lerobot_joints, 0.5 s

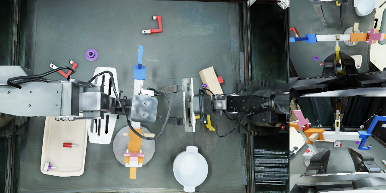R joints -4 -4 63 -6 -50 2, 6 -62 150, -3 98 -17, 100 3 2, 57. L joints 2 3 -3 -3 73 5, 4 47 221, -4 -25 -97, -100 7 2, 9. Camera -3 -2 699, 7 -5 -100, 0 -100 5
{"right_j1.pos": -4.2, "right_j2.pos": -3.6, "right_j3.pos": 63.1, "right_j4.pos": -6.1, "right_j5.pos": -50.4, "right_j6.pos": 1.9, "right_grip.pos": 83, "left_j1.pos": 1.6, "left_j2.pos": 3.3, "left_j3.pos": -2.7, "left_j4.pos": -2.8, "left_j5.pos": 73.3, "left_j6.pos": 5.1, "left_grip.pos": 14}

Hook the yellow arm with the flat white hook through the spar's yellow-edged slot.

{"right_j1.pos": -4.2, "right_j2.pos": -3.6, "right_j3.pos": 63.1, "right_j4.pos": -6.1, "right_j5.pos": -50.4, "right_j6.pos": 1.9, "right_grip.pos": 84, "left_j1.pos": 1.3, "left_j2.pos": 5.7, "left_j3.pos": -6.2, "left_j4.pos": -2.3, "left_j5.pos": 75.2, "left_j6.pos": 4.1, "left_grip.pos": 0}
